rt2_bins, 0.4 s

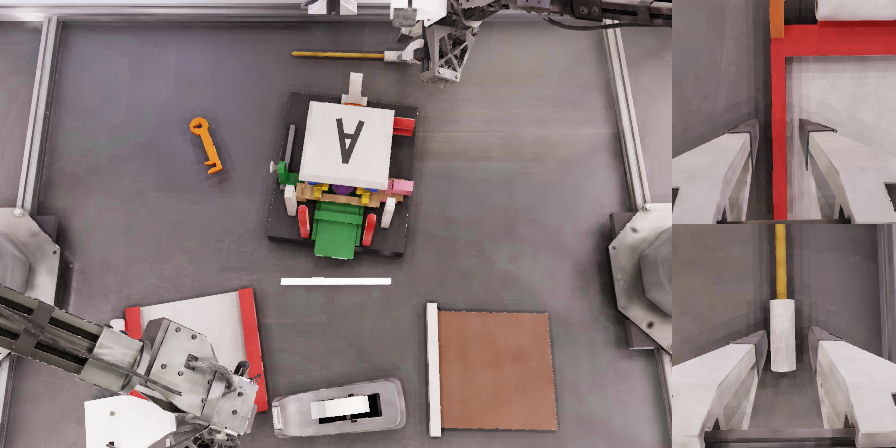R 344 -110 38, 17 49 -85, 98 -6 17, 23. L -173 191 39, -7 43 -90, 99 16 0, 21. Camera -161 14 798, 30 -2 -96, -1 -100 1

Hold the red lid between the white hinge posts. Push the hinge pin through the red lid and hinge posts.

0 130 133 119 128 128 127 159 127 132 119 128 128 128 166
